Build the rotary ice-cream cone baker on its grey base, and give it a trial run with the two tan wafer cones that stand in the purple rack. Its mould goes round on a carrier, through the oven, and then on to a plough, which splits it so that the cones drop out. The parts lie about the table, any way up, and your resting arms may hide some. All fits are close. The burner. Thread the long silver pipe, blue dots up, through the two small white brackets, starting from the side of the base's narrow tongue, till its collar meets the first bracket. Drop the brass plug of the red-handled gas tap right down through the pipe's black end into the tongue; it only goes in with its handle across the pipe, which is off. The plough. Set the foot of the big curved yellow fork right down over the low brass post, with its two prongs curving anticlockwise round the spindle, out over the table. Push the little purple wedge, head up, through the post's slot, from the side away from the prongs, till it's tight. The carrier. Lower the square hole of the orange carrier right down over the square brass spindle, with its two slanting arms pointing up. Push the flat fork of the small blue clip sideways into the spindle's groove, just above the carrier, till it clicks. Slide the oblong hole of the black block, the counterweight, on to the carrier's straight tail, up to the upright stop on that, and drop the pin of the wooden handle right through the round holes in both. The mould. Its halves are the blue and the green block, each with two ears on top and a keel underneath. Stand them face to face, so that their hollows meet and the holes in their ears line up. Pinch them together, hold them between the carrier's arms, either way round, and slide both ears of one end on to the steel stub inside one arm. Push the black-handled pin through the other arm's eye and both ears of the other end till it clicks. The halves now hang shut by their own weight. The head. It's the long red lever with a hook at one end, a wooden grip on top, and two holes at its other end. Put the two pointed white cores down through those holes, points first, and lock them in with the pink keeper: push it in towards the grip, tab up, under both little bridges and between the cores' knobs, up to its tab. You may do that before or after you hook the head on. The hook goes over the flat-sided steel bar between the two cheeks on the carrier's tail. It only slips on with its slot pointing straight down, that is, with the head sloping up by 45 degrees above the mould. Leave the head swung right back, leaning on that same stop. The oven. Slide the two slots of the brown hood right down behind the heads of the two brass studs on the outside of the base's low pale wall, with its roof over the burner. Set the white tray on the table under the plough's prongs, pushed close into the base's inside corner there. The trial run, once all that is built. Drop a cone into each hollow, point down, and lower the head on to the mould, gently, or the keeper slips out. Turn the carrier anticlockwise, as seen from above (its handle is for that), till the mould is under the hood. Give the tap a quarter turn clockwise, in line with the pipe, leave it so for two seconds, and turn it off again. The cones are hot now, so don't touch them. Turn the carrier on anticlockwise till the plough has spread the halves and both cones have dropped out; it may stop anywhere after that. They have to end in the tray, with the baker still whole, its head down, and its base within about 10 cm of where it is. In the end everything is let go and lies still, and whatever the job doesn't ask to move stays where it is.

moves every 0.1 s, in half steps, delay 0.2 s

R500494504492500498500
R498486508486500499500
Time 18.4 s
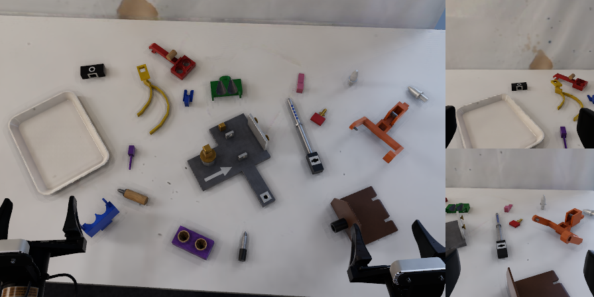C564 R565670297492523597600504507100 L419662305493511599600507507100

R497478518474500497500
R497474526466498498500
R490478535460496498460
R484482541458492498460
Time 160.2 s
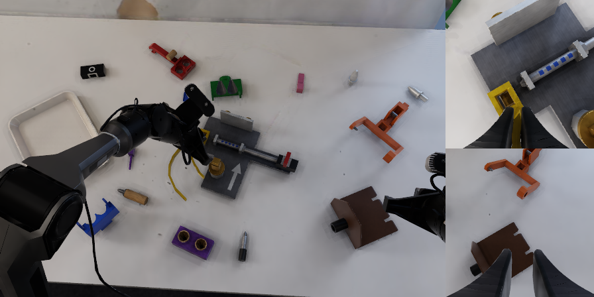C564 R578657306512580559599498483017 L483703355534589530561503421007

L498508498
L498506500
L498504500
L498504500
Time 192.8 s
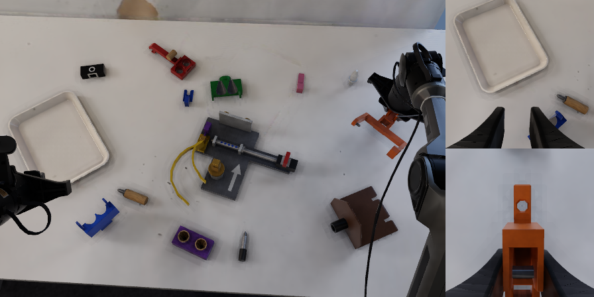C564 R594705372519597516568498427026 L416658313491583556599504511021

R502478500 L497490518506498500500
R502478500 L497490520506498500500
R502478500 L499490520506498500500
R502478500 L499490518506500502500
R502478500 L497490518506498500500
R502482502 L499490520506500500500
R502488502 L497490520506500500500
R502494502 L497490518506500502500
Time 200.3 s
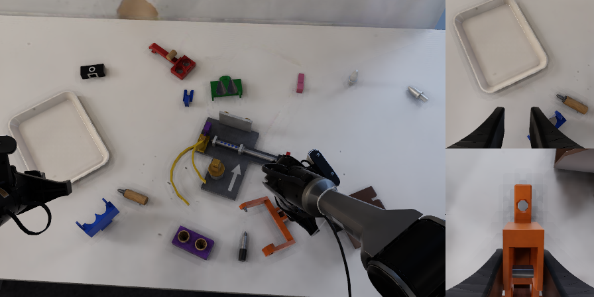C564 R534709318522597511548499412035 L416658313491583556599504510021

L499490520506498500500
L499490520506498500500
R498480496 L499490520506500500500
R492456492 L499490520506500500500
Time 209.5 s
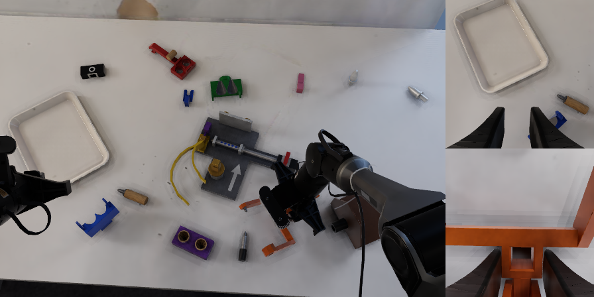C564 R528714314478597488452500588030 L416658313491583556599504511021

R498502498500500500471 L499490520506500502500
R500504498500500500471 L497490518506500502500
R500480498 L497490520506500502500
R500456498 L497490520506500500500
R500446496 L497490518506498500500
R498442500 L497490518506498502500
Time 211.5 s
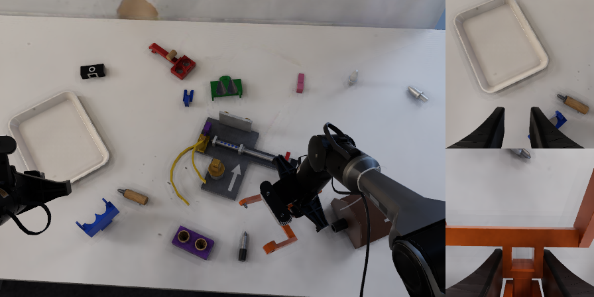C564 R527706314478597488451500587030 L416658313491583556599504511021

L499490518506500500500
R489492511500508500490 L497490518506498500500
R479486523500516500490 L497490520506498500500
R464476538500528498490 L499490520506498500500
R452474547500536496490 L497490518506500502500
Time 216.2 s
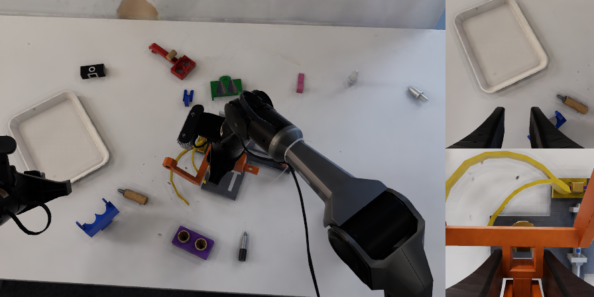C564 R492693337477597508534500594030 L416658313491583556599504511021

R498508504 L497490518506500500500
R498508504 L497490518506500502500
R498508504 L499490520506500500500
R498508504 L499490520506498500500
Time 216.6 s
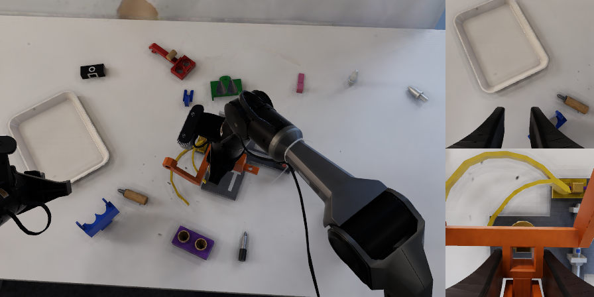C564 R492693337477597508534500594030 L416658313491583556599504510021

R498506502 L499490520506498500500
R500504500 L499490520506498500500
L499490520506500500500
L499490520506500500500
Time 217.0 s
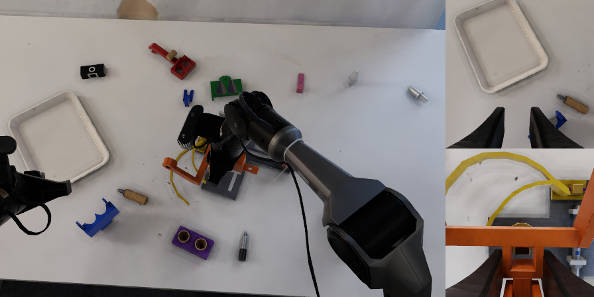C564 R492693337477597509534500594030 L416658313491583556599504511021

L499490520506500500500
L497490518506500500500
R498504500 L497490518506500502500
R498508500 L499490520506498500500
R498512500498500500490 L499490520506498500500
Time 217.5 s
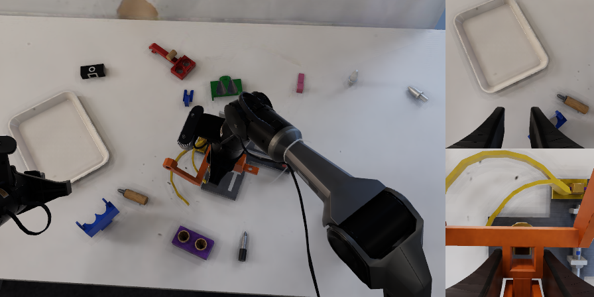C564 R492694337477597509534500594030 L416658313491583556599504510021

R500514500 L499490520506498500500
R500514498 L499490520506500500500
R500512498498500498490 L499490520506500500500
R500510498 L497490520506500500500
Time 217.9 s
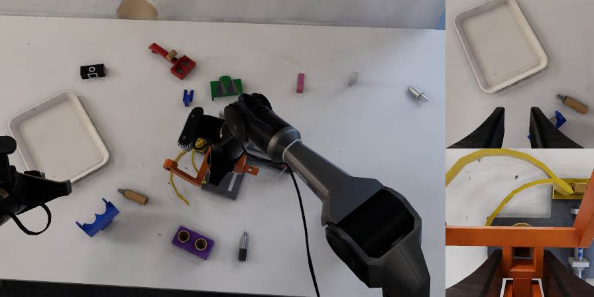C564 R492696337477597508534500594030 L416658313491583556599504511021

R500506500 L497490518506498502500
L499490520506500500500
L497490520506498500500
L497490520506500500500
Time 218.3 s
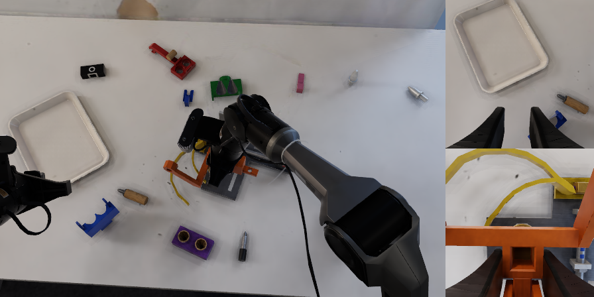C564 R492697337477597508534500594030 L416658313491583556599504511021

L497490520506500500500
L497490518506500502500
L499490520506498500500
L499490520506498500500
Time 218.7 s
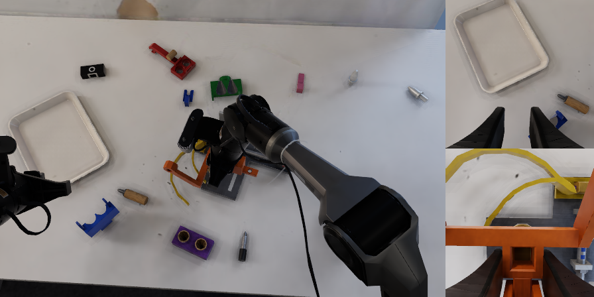C564 R492697337477597507534501594030 L416658313491583556599504510021

L499490520506498500500
L499490520506500500500
L499490520506500500500
L499490520506500500500
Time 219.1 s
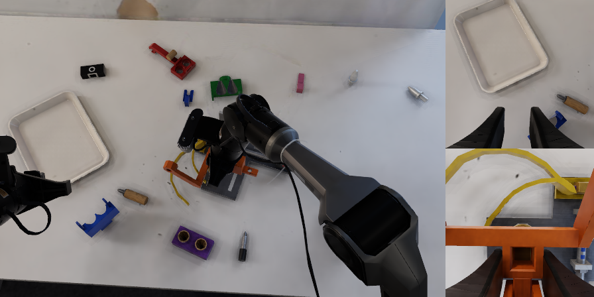C564 R492697337477597507533501594030 L416658313491583556599504511021

R500504498 L497490518506498500500
R500506498 L497490518506498500500
R500510500 L497490520506498500500
R502512500 L497490520506500502500
R502514500 L497490520506500502500
R500516500 L497490518506500502500
R500518500500502498490 L499490520506500500500
R500520500 L499490520506500500500
R500516500 L497490518506498500500
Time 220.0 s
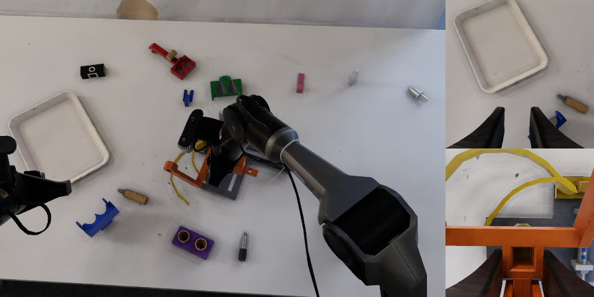C564 R492698337478597507534501594030 L416658313491583556599504511021

R500512500 L497490518506498500500
R500508500 L497490520506498500500
R500508500 L497490520506500502500
R500506500 L497490518506500502500
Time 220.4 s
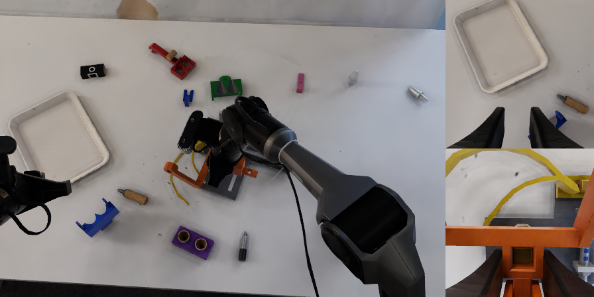C564 R492699337478597507534501594030 L416658313491583556599504511021

R500506500 L497490518506498500500
R500506500 L499490520506498500500
R500506500 L497490520506500500500
R500504500 L497490518506500502500
L497490518506500502500
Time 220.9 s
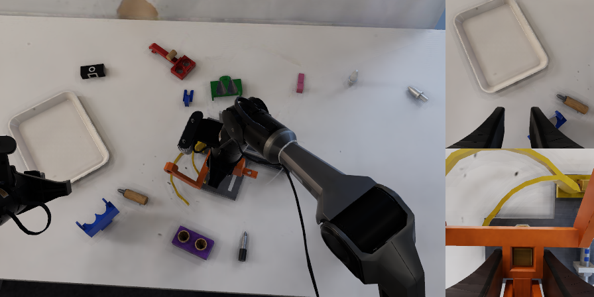C564 R492700337478597507534501594030 L416658313491583556599504511021

L499490520506498500500
L499490520506498500500
L499490520506498500500
L499490520506500500500
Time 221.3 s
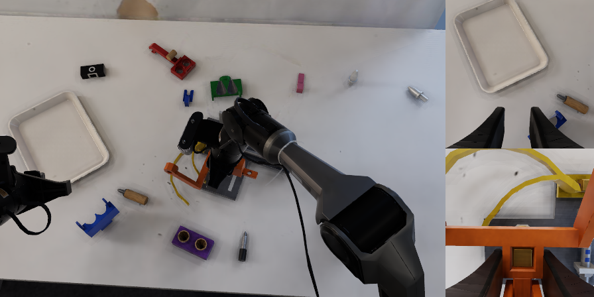C564 R492700337478597507534501594030 L416658313491583556599503511021

L497490518506500502500
L497490518506500502500
R500506500 L497490518506500502500
R500510500 L497490520506500502500
R500514500498502500490 L497490520506500500500
R500518500 L497490520506500500500
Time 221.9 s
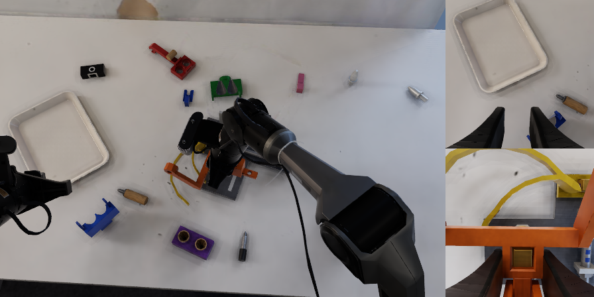C564 R492700337478597507534501594030 L416658313491583556599503511021

R500522500 L497490518506500502500
R500526500 L499490520506498500500
R500524500 L499490520506498500500
R502522500 L499490520506498500500
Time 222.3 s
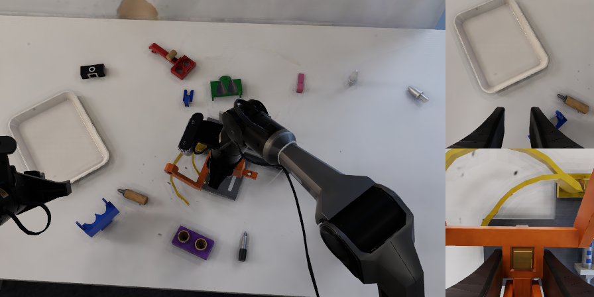C564 R492701337478597508534500594030 L416658313491583556599504510021

R502516500 L499490520506498500500
R500508500 L499490520506500500500
R500508498 L497490520506500502500
R500506498 L497490518506500502500
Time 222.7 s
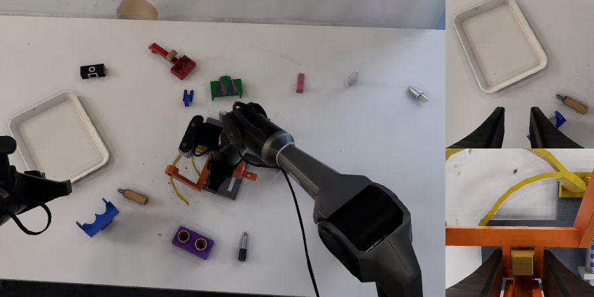C564 R492703337478597508535500594030 L416658313491583556599503511021

R500506498 L497490518506498502500
R500506498 L497490520506500500500
R500506500 L497490520506500500500
R502506500 L497490518506500502500
R500506500 L499490520506500500500
R500506498 L499490520506498500500
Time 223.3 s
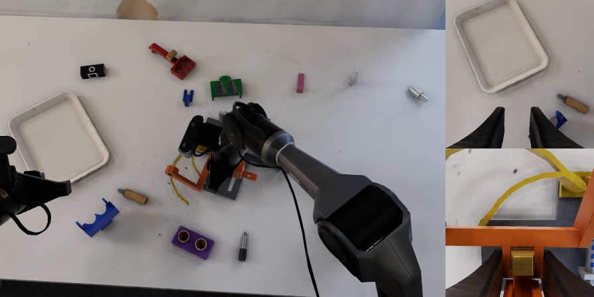C564 R492703337479597508535500594030 L416658313491583556599504510021

R500506498 L499490520506498500500
R500506498 L499490520506498500500
R500506498 L499490520506500500500
R500506498 L499490520506500500500
R500504498498500498514 L502488542506500500507
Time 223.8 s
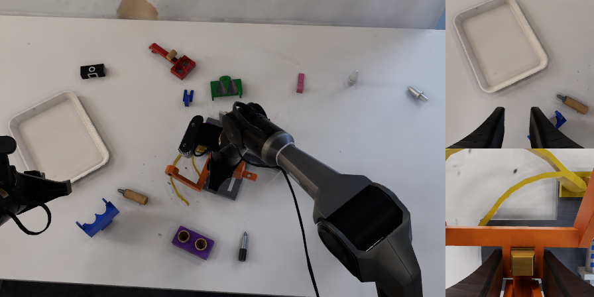C564 R492703337479597508535500594030 L416658313491583556599504511021

R500504500498500498509 L507486562504500500507
R504486498498500498506 L515482587506502500500
R508462498 L519486603506502500500
R510450497 L521488603506502498500
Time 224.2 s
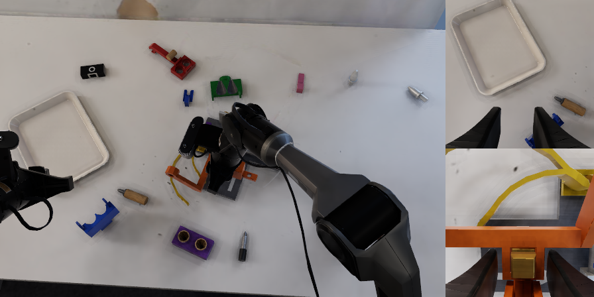C564 R492705337479598507535501594038 L417658318492583555599503510027

R504424504506500504500 L527492603
R499406512512500507500 L533498602504502498500
R497396518515500509500 L535500602
R499394522517502511500 L539506600506502500500
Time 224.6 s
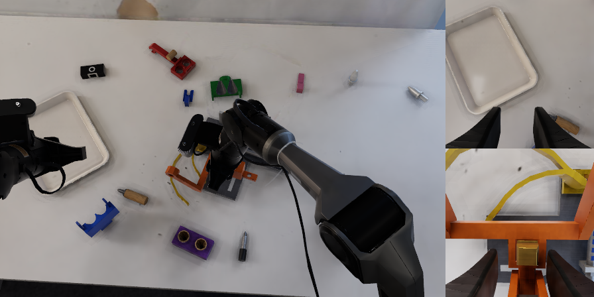C564 R492698336478597507535501594038 L421659331494585552600503508027

R503394524519502513500 L543510598506504498500
R505392526521504513500 L547514596506504498500
R505416520517504509500 L536508576508502498500
R523420517515508509500 L540512572508502498500
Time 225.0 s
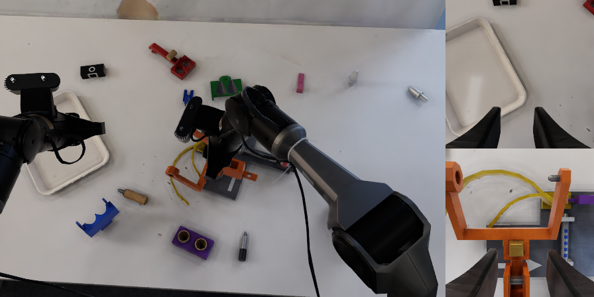C564 R490684340471594516535495593038 L427662343495586550600502506027

R541420516513514509500 L546516576508504498500
R553412519515518509500 L555522585506504498500
R543432514510514507500 L542514570508504498500
R553442509508516506500 L546518566508504498500
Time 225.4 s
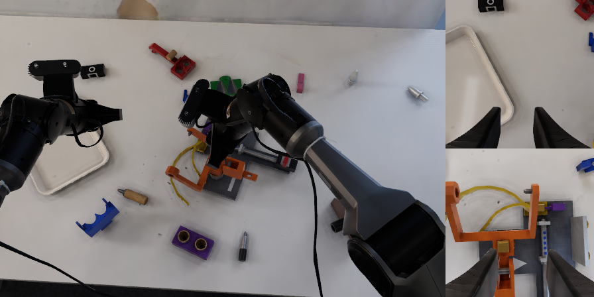C564 R494672343467591524541491591038 L433666351496587550600502505027

R564446505508520504500 L552522567508504498500
R578440506508526506500 L562530575506504498500
R560448505508520504500 L549522561506504498500
R562450503508520506500 L551524557508504498500
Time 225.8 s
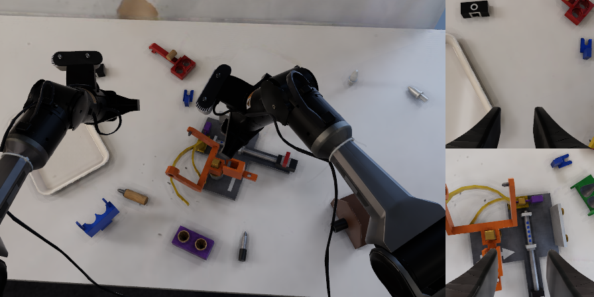C564 R502665344468590531551489586038 L440671358497587549600502503027

R570450498508522506500 L555530559508506498500
R582444498510528505500 L566538565508506496500
R562452501510522505500 L553528553508504496500
R562454497510522505500 L555530551508504496500
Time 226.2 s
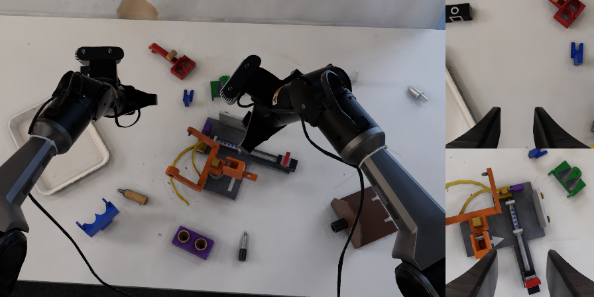C564 R512659344469588537561489578038 L446677364497588548600502501027

R570454492510524505500 L561534551506506496500
R581448488510528505500 L571542554506506496500
R564456493510522503500 L558532545506506496500
R563458487510522505500 L558536543508506496500
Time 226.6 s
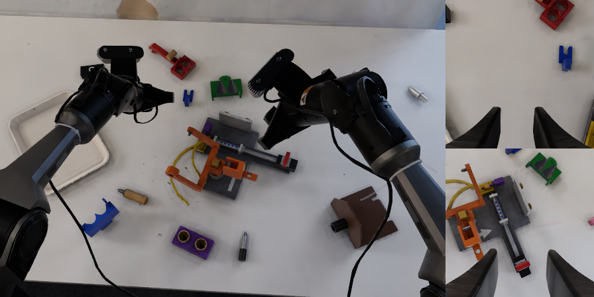C564 R522653343472586543571488569038 L454683368499588547600502499027

R571458480510524505500 L564542543508506496500
R583454476512530507500 L575550546508506496500
R561460483510522503500 L558536537508504496500
R561464481510522503500 L552534535506504496500
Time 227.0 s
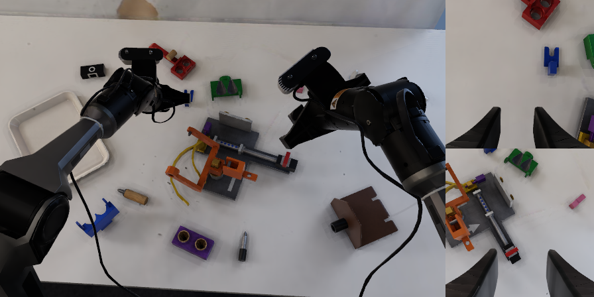C564 R533648340476583550580488559038 L461690372500588547600502496027

R567464472510526505500 L552536535506504496500
R576464466512530505500 L556542537508506496500
R580462462514532507500 L546542536508506496500
R580462458514532507500 L534536536508504494500
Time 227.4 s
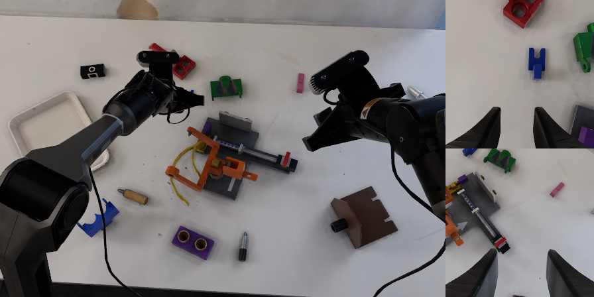C564 R542644336480581556588489547038 L467696375500589546600502495027

R574466458514530507500 L524528537508502494500
R572470454514532505500 L522522533508502496500
R573474450516534505500 L518518531508502496500
R568476452514530505500 L516514529508502496500
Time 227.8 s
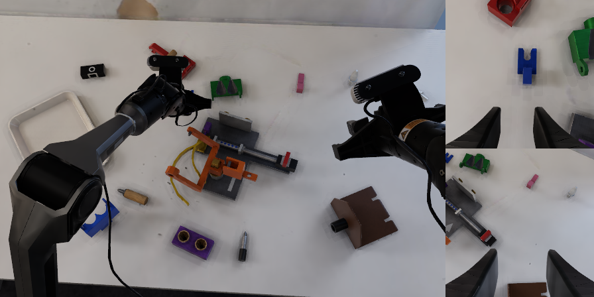C564 R554640329487576563595490531038 L469702377501589546600502494027

R565478448516532505500 L515510527508502494500
R565480442516534507500 L515506525508502496500
R555484449514530507500 L515504523508502496500
R555492445514532505500 L515502521508502496500
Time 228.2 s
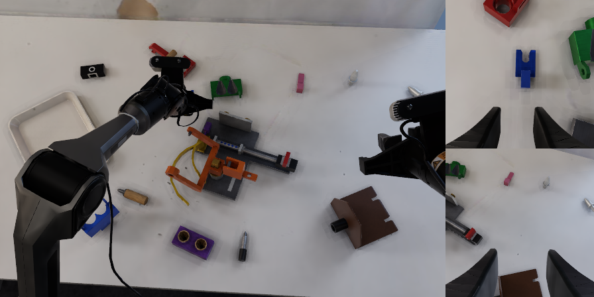C564 R564638320497571570599493512038 L470703378501589546600502494027

R557500441514534505500 L513502521506500496500
R549502447512530505500 L513502521506500496500
R540526460502524504500 L513504519506500496500
R531546472492518502500 L513506517506500496500
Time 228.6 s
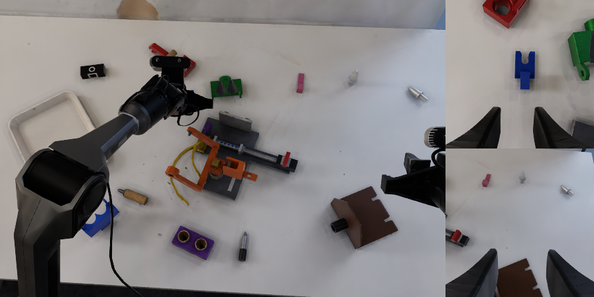C564 R572639311506568573600497494038 L470703378501588547600502493027

R525556479488516503500 L511506517506500496500
R521542483490514503500 L511506517506500496500
R515532489492510500500 L511506517506502496500
R512526493494506500500 L511506517506502496500
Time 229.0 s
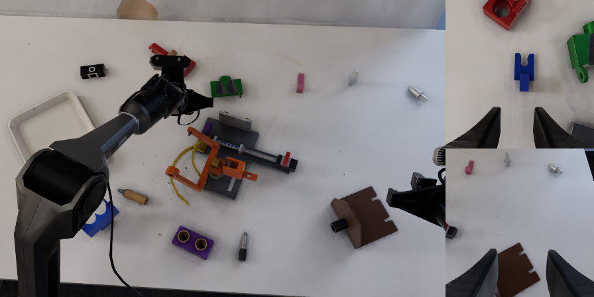C564 R576648307510573567599499486038 L470703378501588547600502494027

R508524496494502498500 L513506517506502496500
R508518496494502498500 L513506515506502496500
R506508498 L513506515506502496500
R506508500496500498500 L513506515506502496500
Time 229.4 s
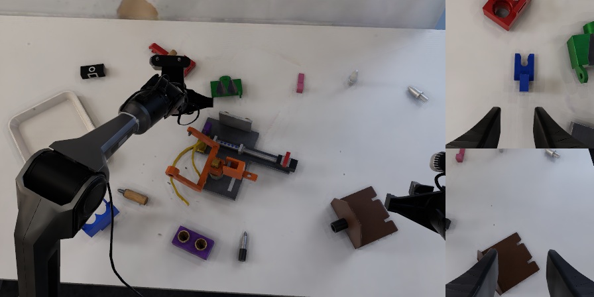C564 R577653306511576564599499484038 L470703378502588547600502494027

R506514500494500498500 L513506515504502496500
R506518498494500500500 L513506515504502496500
R504514498 L513506515506502496500
R504512500496500500500 L511506515506502496500
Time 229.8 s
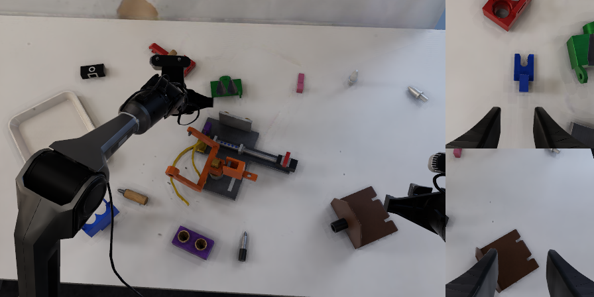C564 R577655306511577562599499484038 L470703378502588547600502494027

R502510502496500498500 L511506515504500496500
R502506502 L513508515
L511506515504502496500
R504500500 L511506515504502496500
